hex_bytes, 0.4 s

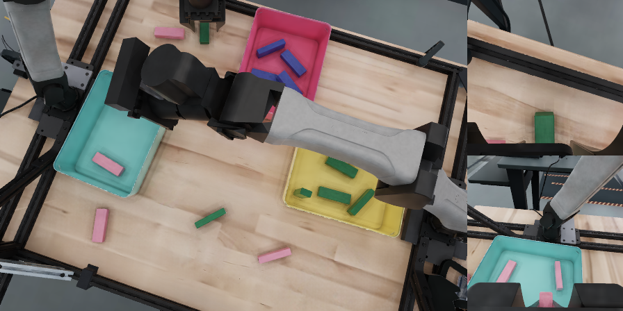R -162 531 178, -84 51 20, 22 -2 98, 12. L -68 691 443, 2 96 29, 100 -2 0, 55. Camera 710, 0 99 17, 100 0 0

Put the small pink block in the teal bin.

66A7F79DD77C7E9882FFF7F98028047F97FE80341A
